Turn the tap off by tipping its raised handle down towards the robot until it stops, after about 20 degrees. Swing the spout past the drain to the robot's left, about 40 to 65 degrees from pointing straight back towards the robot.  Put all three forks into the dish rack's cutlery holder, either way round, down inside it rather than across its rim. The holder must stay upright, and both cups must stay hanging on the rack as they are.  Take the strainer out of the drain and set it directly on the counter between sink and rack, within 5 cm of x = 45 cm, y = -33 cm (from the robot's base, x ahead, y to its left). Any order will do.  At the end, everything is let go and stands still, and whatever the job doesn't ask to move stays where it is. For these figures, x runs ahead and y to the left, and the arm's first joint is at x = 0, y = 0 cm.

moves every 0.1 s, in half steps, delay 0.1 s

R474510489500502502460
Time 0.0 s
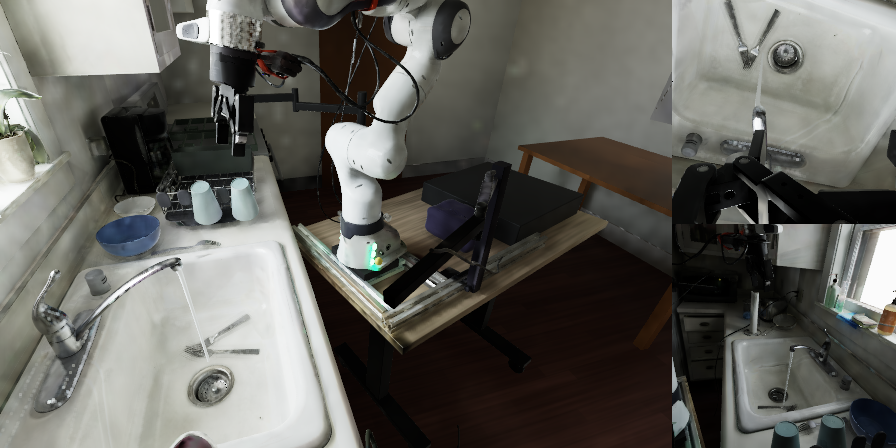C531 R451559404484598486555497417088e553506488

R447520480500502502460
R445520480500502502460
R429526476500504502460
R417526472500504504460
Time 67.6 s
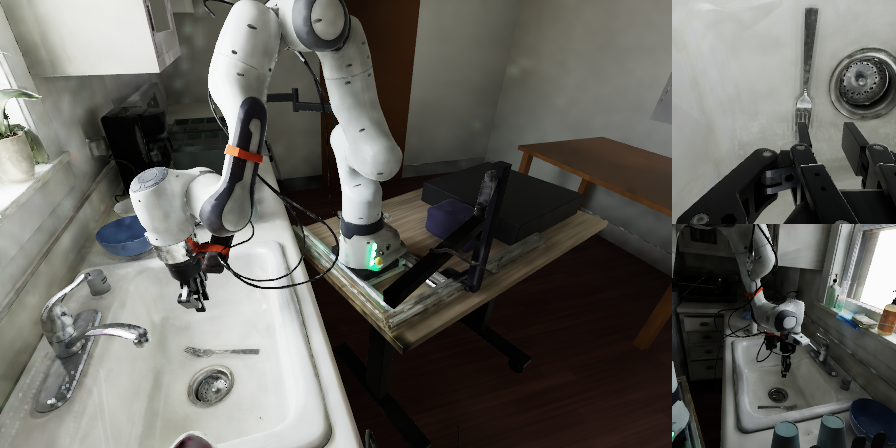C531 R421655403505599512508512401030e482506445

R476594435490492492500
R476580441490494494500
R478584439490494492500
R478584439490494492500
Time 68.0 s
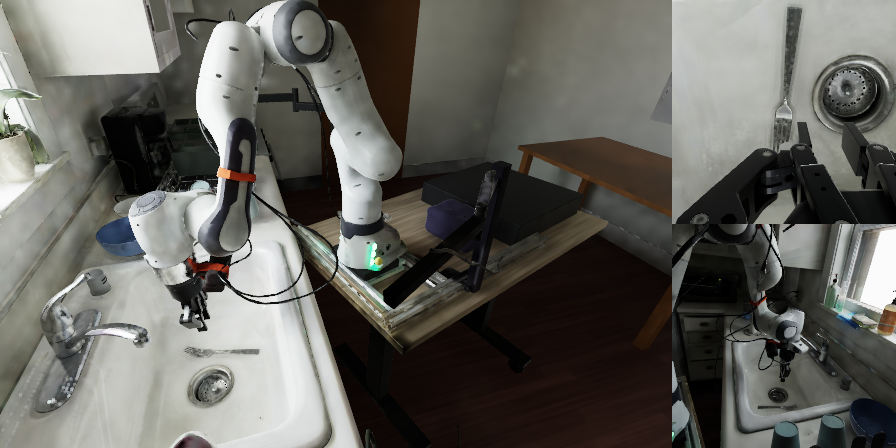C531 R421666398508599509513508401030e474512441

R478584439490494492500
R478582441490494494500
R477562451492496496500
R477554455492498496500
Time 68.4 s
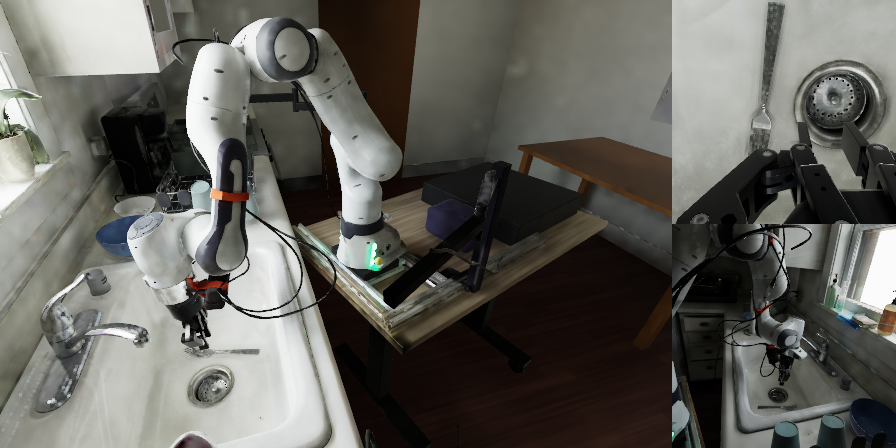C531 R422676393511599507518505402030e467519438

R477546459492498496500
R477542461492498496500
R479540463492500498500
R479538465492500498500
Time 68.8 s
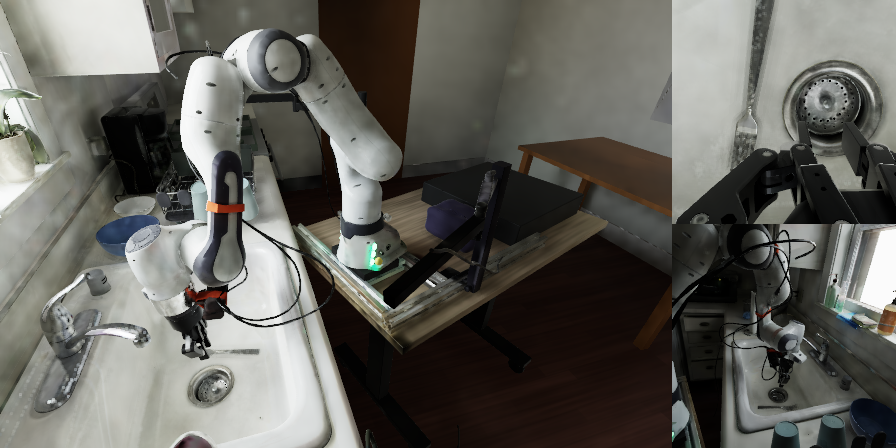C531 R421680391512599506520504402030e464523436

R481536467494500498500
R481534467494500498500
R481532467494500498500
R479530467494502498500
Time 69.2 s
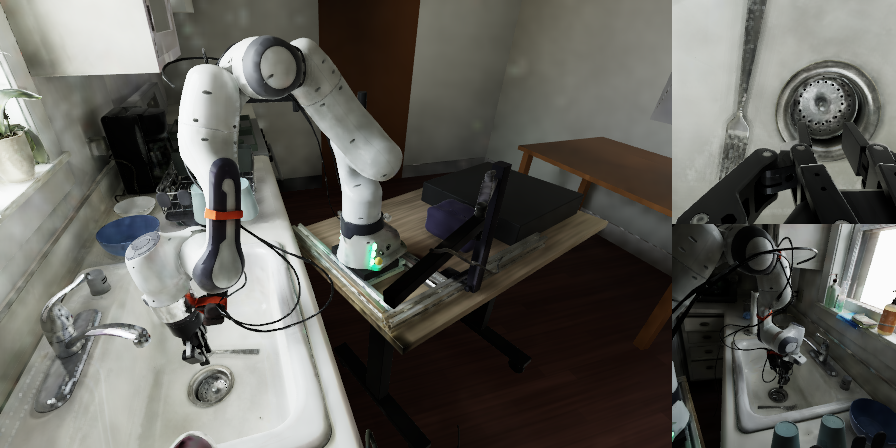C531 R422683389513599506521503402030e462526435

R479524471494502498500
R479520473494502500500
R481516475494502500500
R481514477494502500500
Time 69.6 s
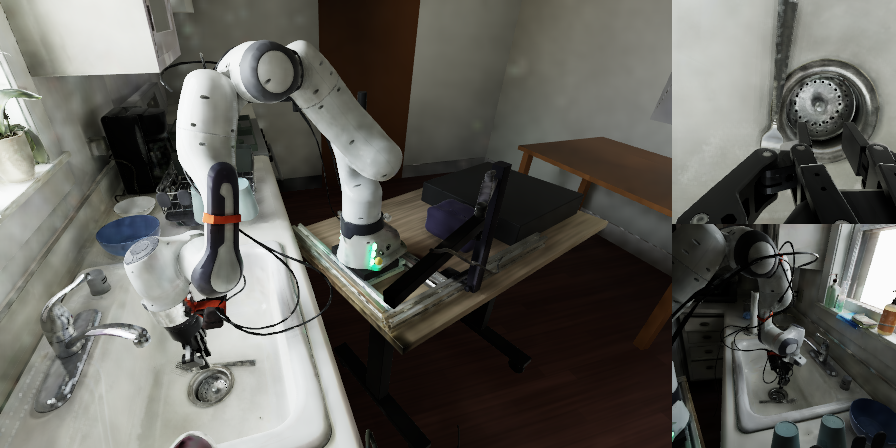C531 R421685388514599505522502402030e461527434

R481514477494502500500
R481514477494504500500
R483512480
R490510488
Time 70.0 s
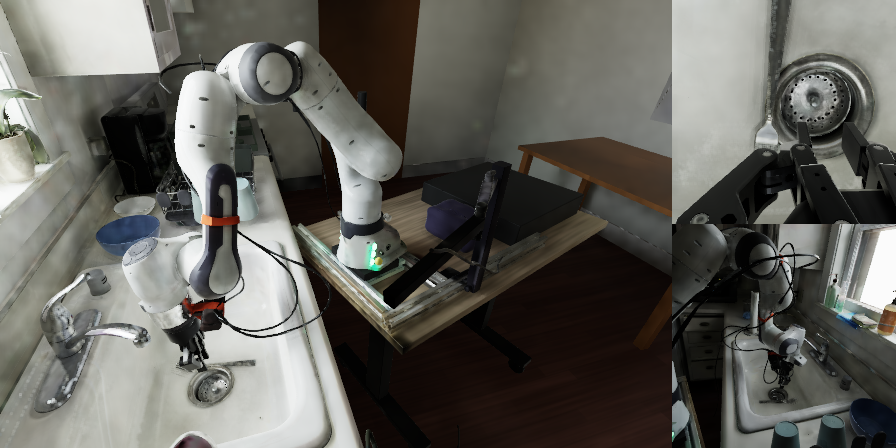C531 R420686386513599504521501402030e460528434

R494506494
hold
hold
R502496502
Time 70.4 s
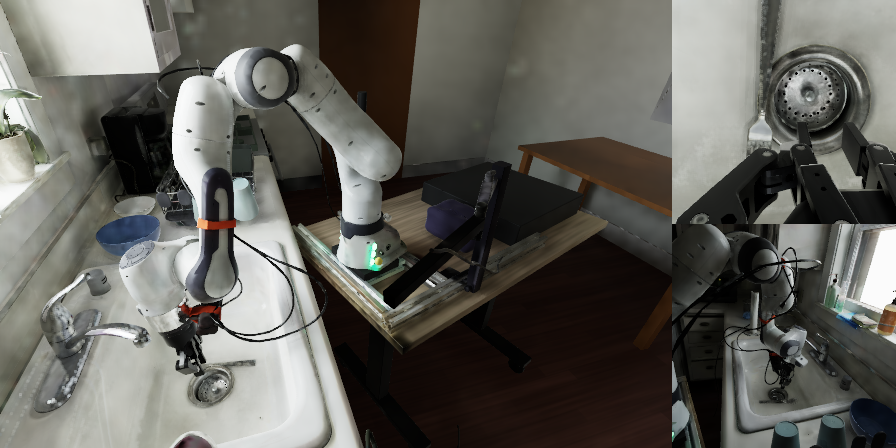C531 R419687385514599502520500402030e459530434

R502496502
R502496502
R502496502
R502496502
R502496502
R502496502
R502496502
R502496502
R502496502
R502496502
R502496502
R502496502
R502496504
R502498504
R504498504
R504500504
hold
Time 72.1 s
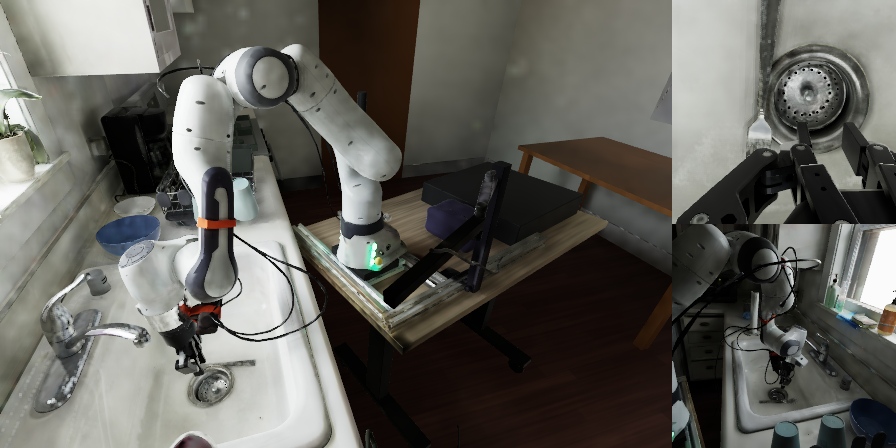C531 R419687385514599502520500402030e459530434

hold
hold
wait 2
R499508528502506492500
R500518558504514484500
